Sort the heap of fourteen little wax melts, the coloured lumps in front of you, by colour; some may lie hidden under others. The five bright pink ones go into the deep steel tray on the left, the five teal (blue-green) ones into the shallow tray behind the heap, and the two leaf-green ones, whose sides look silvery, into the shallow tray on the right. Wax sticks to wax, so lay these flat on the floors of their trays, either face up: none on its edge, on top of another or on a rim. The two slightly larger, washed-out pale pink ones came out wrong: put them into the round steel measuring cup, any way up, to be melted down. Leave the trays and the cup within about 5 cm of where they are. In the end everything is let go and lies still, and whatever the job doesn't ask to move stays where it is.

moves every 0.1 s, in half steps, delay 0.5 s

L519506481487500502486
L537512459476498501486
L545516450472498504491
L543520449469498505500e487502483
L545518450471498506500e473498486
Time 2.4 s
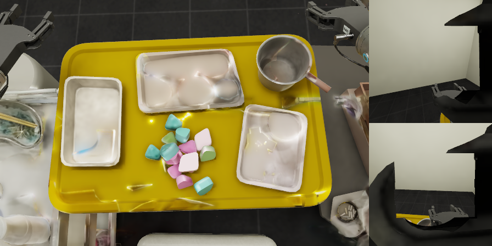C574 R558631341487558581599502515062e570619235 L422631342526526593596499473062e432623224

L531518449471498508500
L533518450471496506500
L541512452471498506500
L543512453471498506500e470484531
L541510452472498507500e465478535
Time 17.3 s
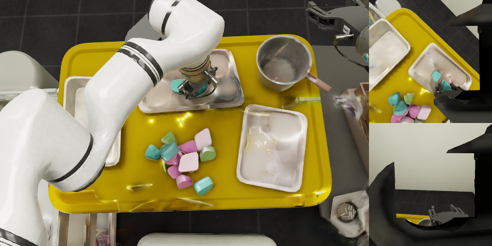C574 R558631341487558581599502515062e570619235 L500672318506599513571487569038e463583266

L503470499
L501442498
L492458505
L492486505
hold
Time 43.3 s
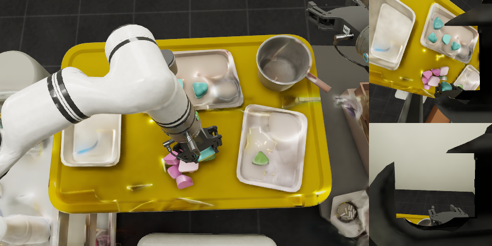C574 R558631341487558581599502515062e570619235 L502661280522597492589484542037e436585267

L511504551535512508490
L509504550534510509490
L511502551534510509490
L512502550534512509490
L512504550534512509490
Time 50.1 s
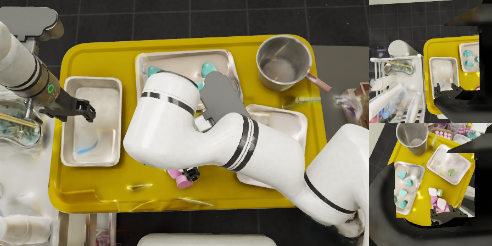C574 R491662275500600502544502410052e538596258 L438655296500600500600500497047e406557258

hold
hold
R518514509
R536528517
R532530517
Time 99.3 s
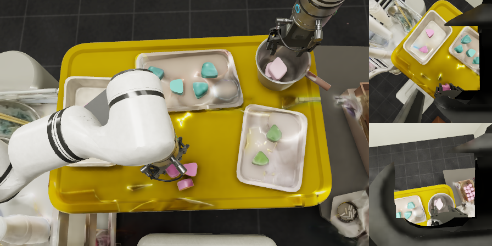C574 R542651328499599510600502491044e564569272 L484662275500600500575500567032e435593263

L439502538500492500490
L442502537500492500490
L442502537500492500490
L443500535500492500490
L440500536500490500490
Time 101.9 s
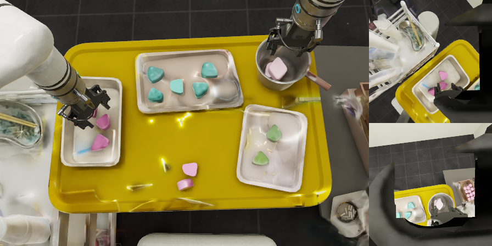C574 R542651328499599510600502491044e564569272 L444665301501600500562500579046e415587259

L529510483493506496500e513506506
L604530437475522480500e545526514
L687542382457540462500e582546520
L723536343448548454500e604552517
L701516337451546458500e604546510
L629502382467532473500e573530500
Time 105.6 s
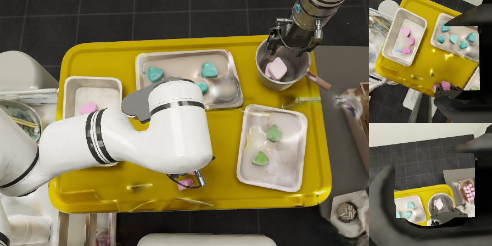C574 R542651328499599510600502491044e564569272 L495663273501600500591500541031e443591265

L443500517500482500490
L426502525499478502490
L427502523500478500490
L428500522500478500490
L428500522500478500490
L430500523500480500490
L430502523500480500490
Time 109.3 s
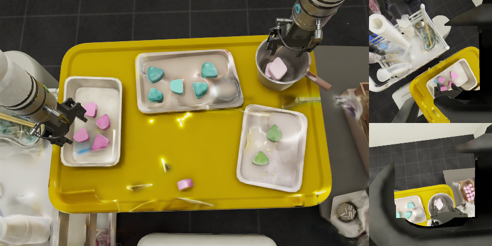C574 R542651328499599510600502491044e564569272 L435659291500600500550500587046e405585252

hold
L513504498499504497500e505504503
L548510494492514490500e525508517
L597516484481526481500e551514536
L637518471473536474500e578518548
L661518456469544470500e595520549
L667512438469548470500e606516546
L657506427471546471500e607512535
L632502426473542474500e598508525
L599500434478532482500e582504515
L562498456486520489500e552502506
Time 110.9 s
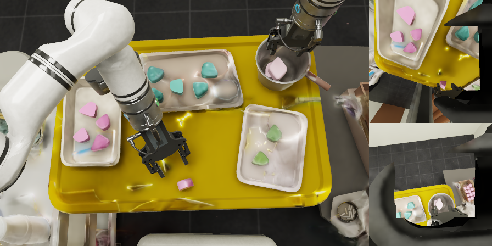C574 R542651328499599510600502491044e564569272 L487663272522587457589500546046e437589266

L505520489500502500500
L508540479500504500500
L511540478498506499500
L510530483501506498500
L510522487
L507520488
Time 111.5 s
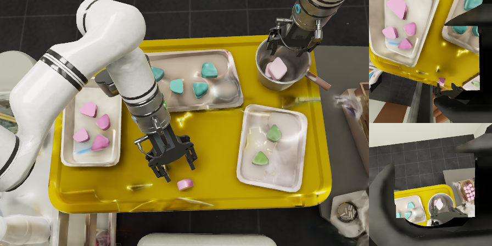C574 R542651328499599510600502491044e564569272 L489664270522587455590500544046e440590266

L505518491
L505518491
L505512496500500500460
L503504499498500499460
L502502501500500500468
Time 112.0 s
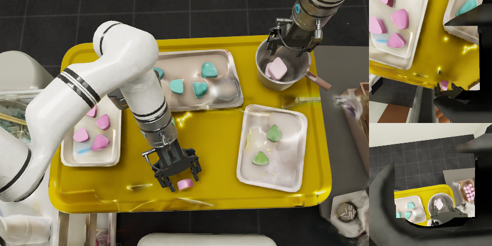C574 R542651328499599510600502491044e564569272 L491671266520587455591500540046e441594264

L502500501500500500470
L502500501500500500470
L502502501500500500470
L502454501
L500406500
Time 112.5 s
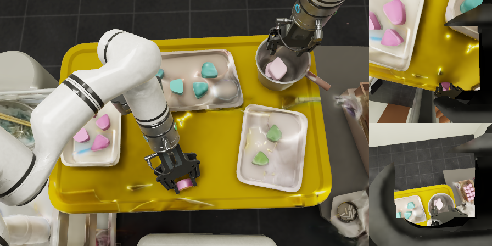C574 R542651328499599510600502491044e564569272 L491674264520587454591500541032e441596263

L498432503
L493482503
hold
hold
L500502512513508494490
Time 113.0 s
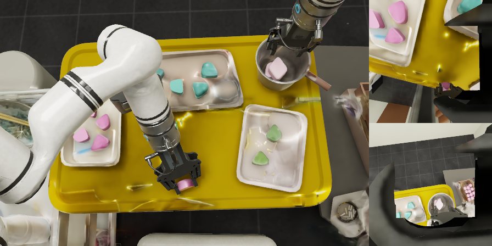C574 R542651328499599510600502491044e564569272 L492668264520586454591500541032e441595263

L501504522525514490490
L502506527529516487490
L500506526529516487490
L500506526531516488490
L499508528531516491490
L501506529531516491490
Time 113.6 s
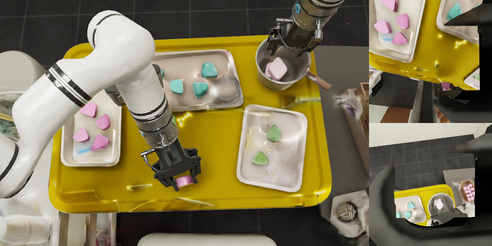C574 R542651328499599510600502491044e564569272 L492662265521589459593495536032e437592264

L502506527530516490490
L500506526530516493490
L500506526531518495490
L502504527531518495490
L503504530531516495490
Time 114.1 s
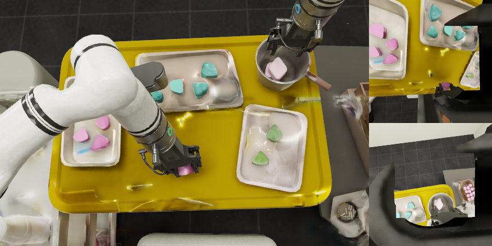C574 R542651328499599510600502491044e564569272 L493664272526595481596478517032e429595261

L502504527531516495490
L502504527533518497490
L502504527532518498490
L502504527532516498490
L502504527532516501490
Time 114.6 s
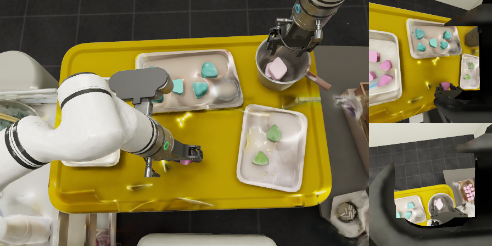C574 R542651328499599510600502491044e564569272 L494665278530595503595471494032e422598256

L502504527532516501490
L505502526532516501490
L501504524531516503490
L503504525533516504490
L503506525533514504490
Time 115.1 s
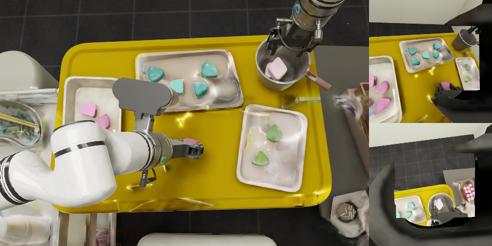C574 R542651328499599510600502491044e564569272 L494667285533591525592474470032e417601251

L505510522531514503490
L506512520530512504490
L502520515517506503490
L505526510
L503516507500500500514
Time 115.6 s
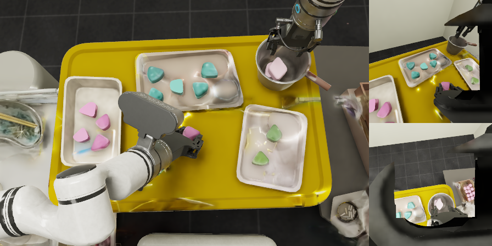C574 R542651328499599510600502491044e564569272 L495668291536582545586489451032e414604244

L504504500500500500511
L503498499501502498509
hold
hold
hold
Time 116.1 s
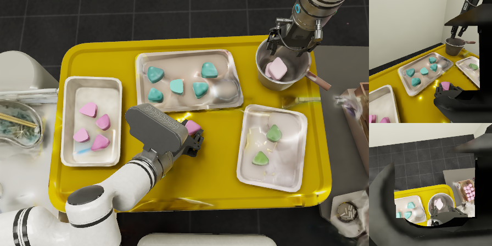C574 R542651328499599510600502491044e564569272 L495673295537575555583500444032e413608238

L500476500
L500450500
L501440503
L497442501
L497466501
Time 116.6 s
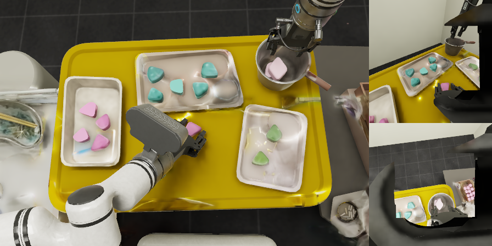C574 R542651328499599510600502491044e564569272 L495673295538574555583500444042e413608239

L497492501
L496504500
hold
hold
hold
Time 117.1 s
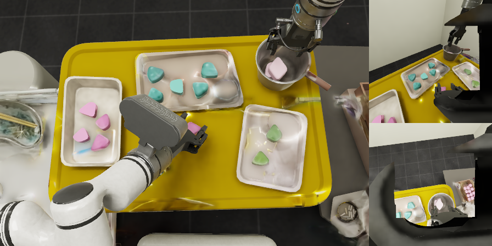C574 R542651328499599510600502491044e564569272 L496661295538574555582499443042e413605243

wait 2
L500504500487496506506
L500510500474494512506
L506508499472496516500
L505510496471496517500
L505508496472496516500
L508508495472496516500
L506508494472494516500
L508506495472494516500
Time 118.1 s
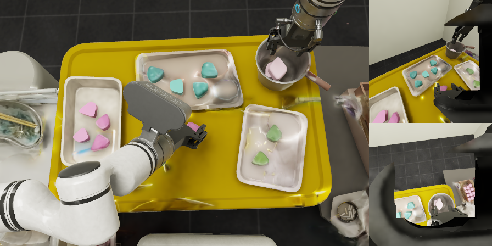C574 R542651328499599510600502491044e564569272 L495662296532582547585498447047e417601250

L505508496471494517500
L506508494471494517500
L507508493472496516500
L509508494473496517500
L508504495484498511500
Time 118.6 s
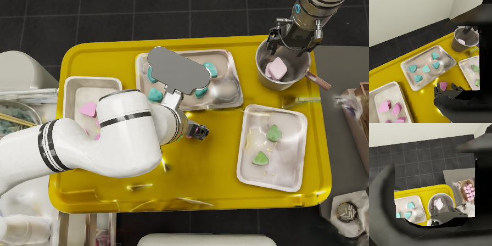C574 R542651328499599510600502491044e564569272 L494665296516596525588497453047e431593262

L511498493
L503500495
hold
hold
hold
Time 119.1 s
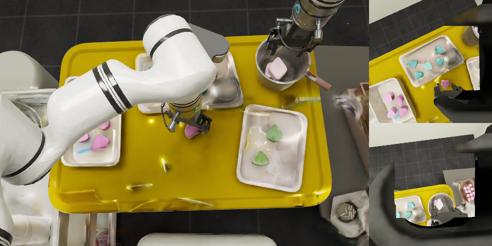C574 R542651328499599510600502491044e564569272 L494668296501600501591500460047e448586268

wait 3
L499510497500488500500
L501522494500476500500
L500524496501484498500
L501522498
L500520500
L502518501
L502510501500500500460
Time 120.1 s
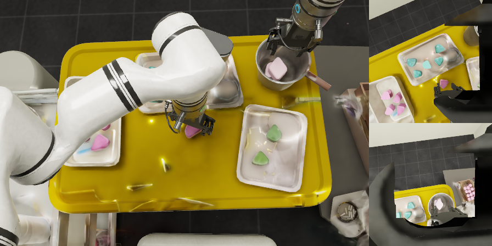C574 R542651328499599510600502491044e564569272 L495669294500600500594500465047e451586268

L502504501500500500460
L502502501500500500467
L501500503500500500486
hold
hold
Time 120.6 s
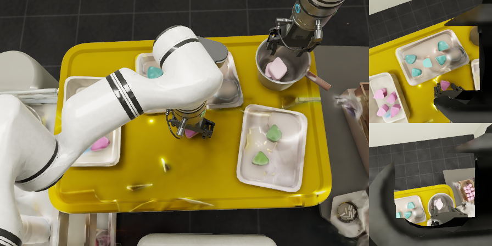C574 R542651328499599510600502491044e564569272 L495674294500600500595500469041e451588267

hold
L502452501
L500406500
L496432507
L491480506
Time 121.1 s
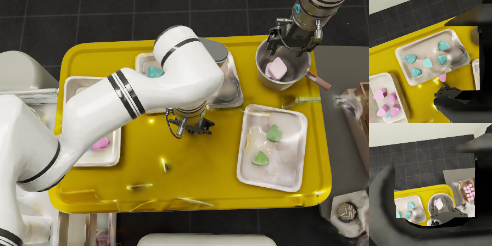C574 R542651328499599510600502491044e564569272 L495674294500600500595500469000e451588267

L496500500
L496500500
L496500500
hold
hold
hold
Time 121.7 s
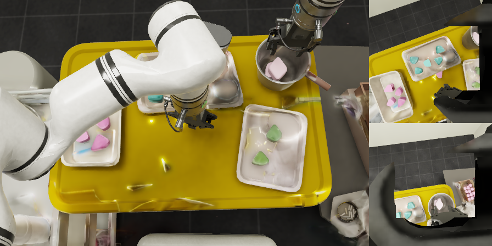C574 R542651328499599510600502491044e564569272 L496662294501600500595499469000e450583269

L499508509500488500540
L497514520500476500540
L503516523503476499533
L506512518503480499513
L506510513500484500500
L504506509500492500500
L505506508501492498500
L505508510501488498500
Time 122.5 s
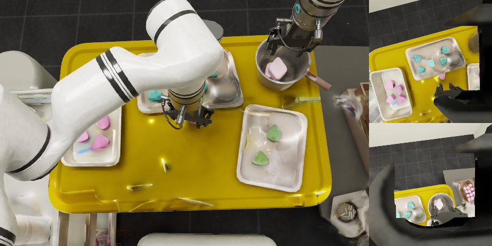C574 R542651328499599510600502491044e564569272 L494664297500600500598500480034e451583269

L503510514500488500500
L504508512500488500500
L505504508501492498500
L505502503
hold
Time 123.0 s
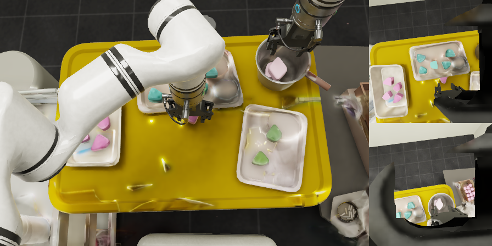C574 R542651328499599510600502491044e564569272 L494666299500600500600500493042e453583268

hold
hold
L503512502
L503522499
L502524497
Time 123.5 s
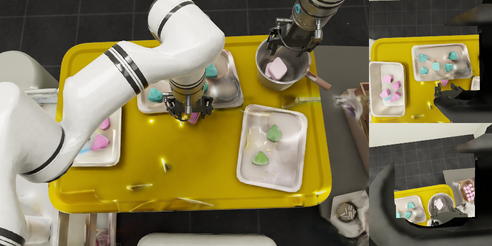C574 R542651328499599510600502491044e564569272 L494667301500600500600500500042e455583268

L501522498
L500520500
L501518498
L501512498500502500460
L501506498500502500460
L500502500500500500472
L500502500500500500474
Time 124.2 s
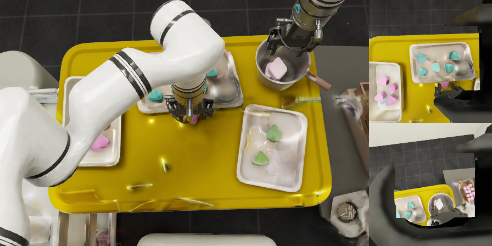C574 R542651328499599510600502491044e564569272 L495672302500600500600500501042e456585267

L500502500500500500474
L500502500500500500474
L500454500
L500406500
L499430506
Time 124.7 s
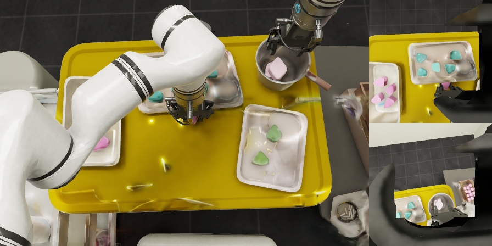C574 R542651328499599510600502491044e564569272 L495674301500600500600500500028e456585267

L494478506
hold
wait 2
L471498506499512502490
L444498510500526500490
L427496516500526500490
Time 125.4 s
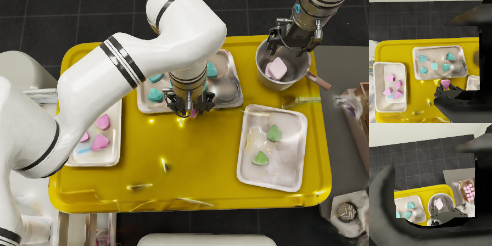C574 R542651328499599510600502491044e564569272 L495662302501600500600499500028e453581269

L427498516500526500490
L428498517502526501490
L430496515500526500490
L430496515500526500490
L430496515500526500490
L430498515500526500490
L430496518502526501490
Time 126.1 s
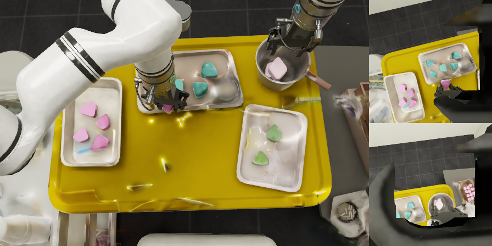C574 R542651328499599510600502491044e564569272 L481662304500600500597500477027e443581269

L431496517502526501490
L431496517500526500490
L432506515500526500490
L434516516500526500490
L457536509500516500490
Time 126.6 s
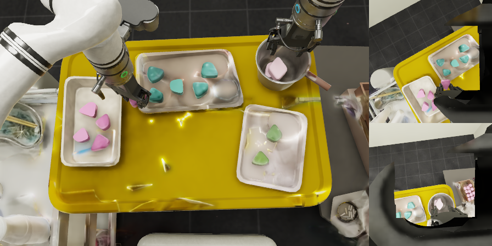C574 R542651328499599510600502491044e564569272 L463661308500600500588500452027e430580268

L477552507
L494550501
L501540498
L504522500501502498514
L503508499500502500511
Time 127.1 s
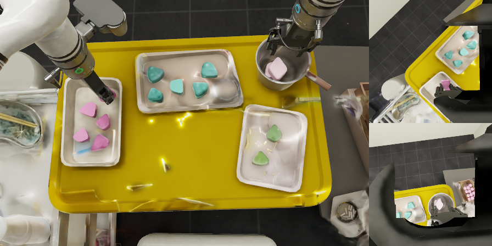C574 R542651328499599510600502491044e564569272 L447664311500600500573500431027e423579266

L502500501500500500508
hold
hold
hold
L502466501
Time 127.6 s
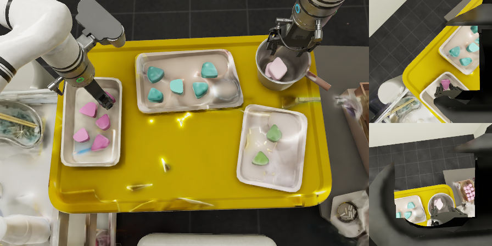C574 R542651328499599510600502491044e564569272 L445673312500600500572500431032e423583265

L502432501
L499414506
L493416503
L496450502
L496484502
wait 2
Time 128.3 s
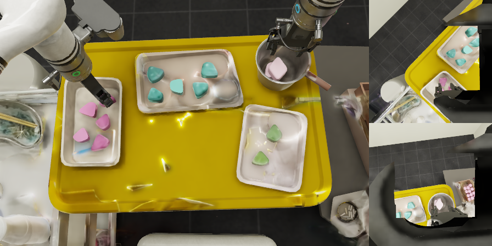C574 R542651328499599510600502491044e564569272 L446664311500600499572500431037e422580265

hold
hold
hold
hold
hold
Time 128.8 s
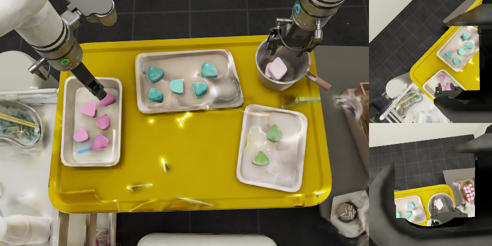C574 R542651328499599510600502491044e564569272 L445656312500600500572500431037e421575266

hold
hold
hold
hold
hold
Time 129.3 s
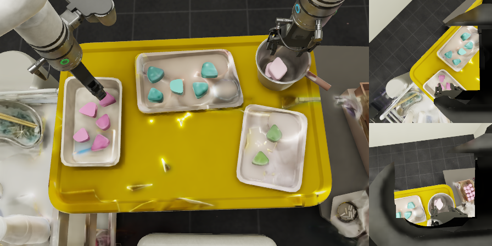C574 R542651328499599510600502491044e564569272 L445656312500600500572500431037e420575266

hold
hold
hold
hold
hold
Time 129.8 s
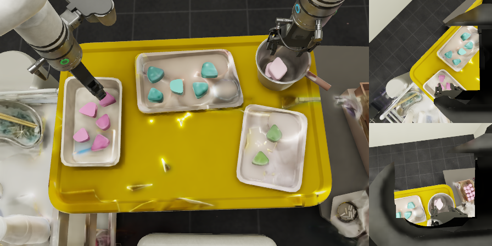C574 R542651328499599510600502491044e564569272 L445656312500600500572500431037e420575266

done
